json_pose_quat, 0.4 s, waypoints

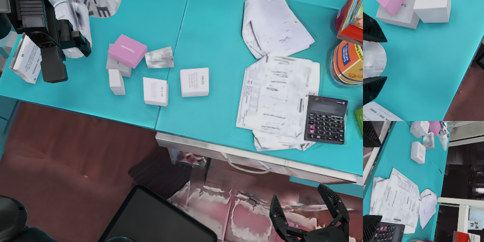R 368 -183 168, 64 64 -42, 70 -71 0, 103. L 372 497 92, 11 12 -99, -69 72 1, 58. Camera 210 24 845, 21 13 -97, 54 -84 0
{"right": {"position": [0.368, -0.183, 0.168], "rotation": [0.205, -0.780, -0.321, -0.497], "gripper": 0.103}, "left": {"position": [0.372, 0.497, 0.092], "rotation": [0.073, -0.372, 0.925, 0.034], "gripper": 0.058}}

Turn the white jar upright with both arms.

{"left": {"position": [0.374, 0.498, 0.109], "rotation": [0.079, -0.371, 0.925, 0.032], "gripper": 0.042}}
